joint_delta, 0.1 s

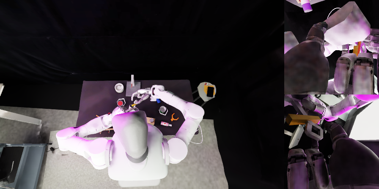R joints 83 -40 -6 85 -47 27 27, 370 20 273, -73 64 -25, -68 -69 23, 34, tips -43 -76 195, -40 -122 199, -24 -81 96, -2 -80 90, 17 -88 80. L joints 57 -68 -8 115 -133 -60 -2, 309 47 191, 28 -84 -47, 55 -26 79, 50, tips -46 69 189, -48 137 195, -24 86 93, -4 87 86, 15 92 76. Camera 41 -14 1267, 36 -2 -93, -3 -100 2

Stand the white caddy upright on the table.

R500500500500500500500498 L500500500500500500500454i500500500
